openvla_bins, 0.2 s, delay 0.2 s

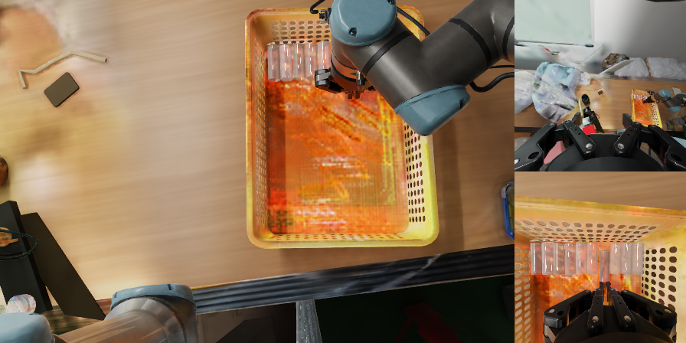R 167 -140 904, 15 15 98, 99 -4 -15, 8. L -470 76 264, 10 -33 94, 97 -17 -17, 88. Camera 906, -15 -15 -98

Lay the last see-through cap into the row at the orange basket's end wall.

128 125 128 128 128 128 24 128 128 128 128 128 128 255
